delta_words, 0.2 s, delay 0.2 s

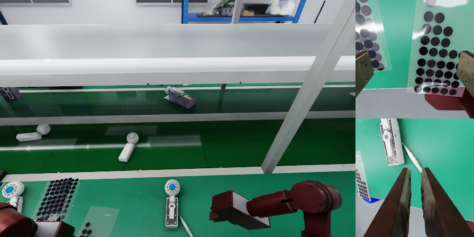R 117 575 227, -53 82 19, 82 56 -12, 7. L -359 607 171, 0 99 14, 100 0 0, 74. Base. Head 0 38. Camera 705, 0 62 78, 100 0 0

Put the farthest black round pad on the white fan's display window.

R right 0 close 1 L right 0 B519497500 E500500
